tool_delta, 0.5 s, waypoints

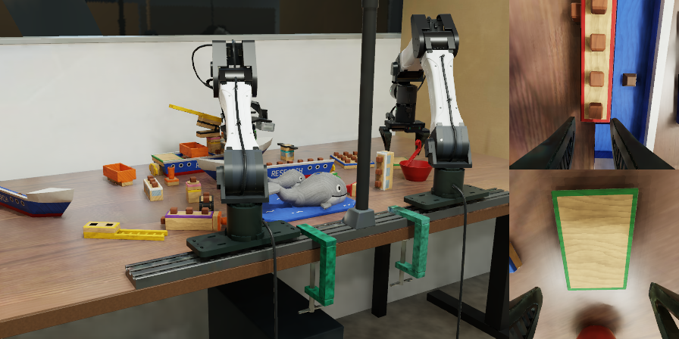R 437 328 1534, 0 100 0, 100 0 4, 87. L -27 311 1397, 24 97 11, 39 1 -92, 30. Camera 379, 0 24 97, 100 0 0

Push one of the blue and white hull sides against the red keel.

R500500500500500500499 L499505511498499502501
